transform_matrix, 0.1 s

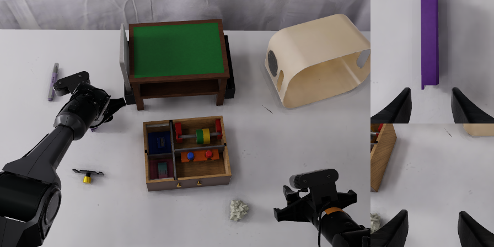R 259 -230 138, 68 18 -71, 25 -97 -1, 50. L 450 247 76, 30 21 -93, 45 -89 -6, 39. Camera -9 8 972, 45 1 -89, 2 -100 0
right matrix: 0.691 0.245 0.680 0.259 0.170 -0.969 0.177 -0.230 0.702 -0.007 -0.712 0.138; gripper: 0.050
left matrix: 0.843 0.450 0.296 0.450 0.402 -0.891 0.210 0.247 0.358 -0.058 -0.932 0.076; gripper: 0.039

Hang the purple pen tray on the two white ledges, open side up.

right matrix: 0.691 0.245 0.680 0.259 0.170 -0.969 0.177 -0.230 0.702 -0.006 -0.712 0.138
left matrix: 0.834 0.458 0.308 0.454 0.407 -0.887 0.219 0.250 0.374 -0.057 -0.926 0.080; gripper: 0.040
